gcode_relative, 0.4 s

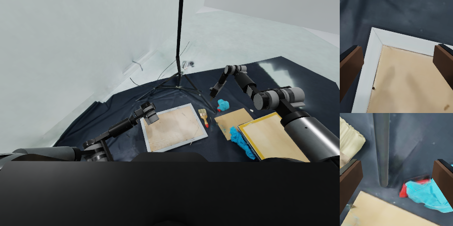R 760 -373 133, 0 0 -100, 77 -64 0, 58. L 601 202 122, 34 23 -91, 55 -84 0, 57. Base. Camera 136 1 929, 51 0 -86, 0 -100 0

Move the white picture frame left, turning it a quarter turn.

T2 G91 G1 X-0.2 Y1.8 Z-10.2 A-1.8 B1.4 C1.9 S57.5
M100 (base) 0.0 0.1 0.1
